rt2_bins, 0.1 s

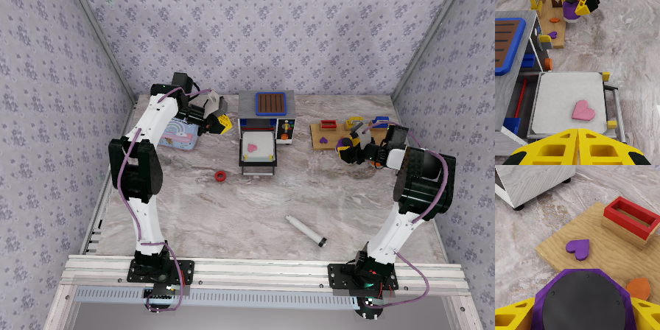R 441 -306 68, 62 62 -49, 70 -71 -1, 52. L 408 110 213, 2 -87 -50, -100 -2 -2, 0. Camera -167 13 906, 53 4 -85, 3 -100 -2

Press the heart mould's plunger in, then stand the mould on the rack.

0 134 134 128 128 128 128 146 128 128 128 128 128 128 255
